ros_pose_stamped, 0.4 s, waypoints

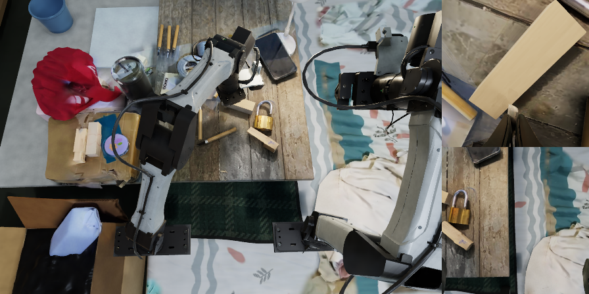R 274 -270 314, 49 -2 -87, -3 -100 1, 98. L 405 -5 66, 8 -5 -100, -94 -34 -6, 6. Camera -14 23 824, 33 0 -95, -2 -100 -1
right_pose: {position: {x: 0.2742, y: -0.2701, z: 0.3135}, orientation: {x: 0.968, y: -0.011, z: 0.251, w: 0.009}}
right_gripper: {position: 0.0981}
left_pose: {position: {x: 0.4046, y: -0.0050, z: 0.0664}, orientation: {x: -0.816, y: 0.576, z: -0.045, w: 0.004}}
left_gripper: {position: 0.0064}

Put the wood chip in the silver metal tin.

right_pose: {position: {x: 0.2743, y: -0.2701, z: 0.3137}, orientation: {x: 0.968, y: -0.011, z: 0.251, w: 0.009}}
right_gripper: {position: 0.0982}
left_pose: {position: {x: 0.4668, y: 0.0472, z: 0.0915}, orientation: {x: -0.810, y: 0.575, z: -0.103, w: 0.038}}
left_gripper: {position: 0.0029}
